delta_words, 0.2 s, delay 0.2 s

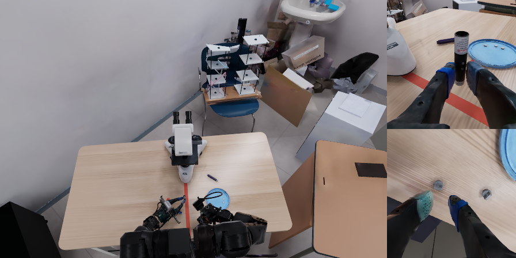R 42 1242 269, -1 100 1, 79 0 61, 20. L -80 1205 372, 80 0 61, 61 0 -80, 12. Camera 1285, -2 83 56, 100 2 0

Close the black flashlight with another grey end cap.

R down 5 near 1 tipaway 0 open 1 L right 0 close 12
